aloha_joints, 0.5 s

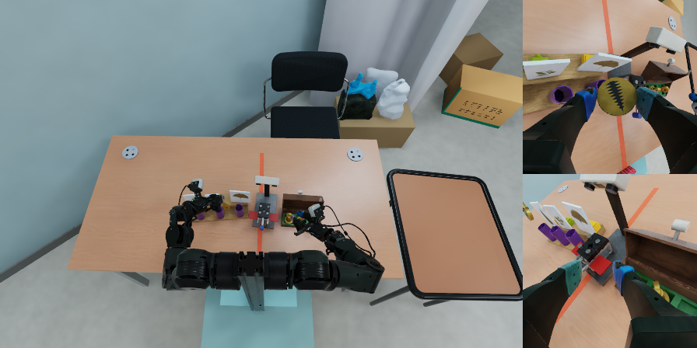R joints 8 60 -51 83 62 26 16, 286 -155 170, 66 68 -33, 57 -73 -36, 31. L joints -5 -28 -5 98 -63 -1 64, 337 157 215, 59 -52 -62, -14 -82 55, 40. Camera -179 -37 1311, 50 2 -87, 1 -100 -1
[-0.081, -0.487, -0.088, 1.710, -1.091, -0.021, 1.115, 0.43, 0.142, 1.041, -0.892, 1.448, 1.088, 0.453, 0.285, 0.34]

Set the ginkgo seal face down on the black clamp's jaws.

[0.089, -0.588, -0.151, 1.684, -0.835, -0.268, 0.813, 0.00, 0.276, 1.094, -0.920, 1.475, 1.044, 0.345, -0.070, 0.35]
